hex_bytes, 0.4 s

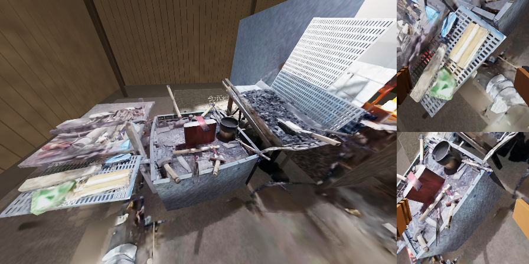R 497 156 167, -2 62 78, 75 53 -40, 68. L -485 172 124, 3 83 56, 75 36 -56, 68. Base. Head 0 38. Camera 845, 0 62 79, 100 0 0

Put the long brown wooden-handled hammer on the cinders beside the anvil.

8008008008008008000008008008008008008000008F27DB799800800
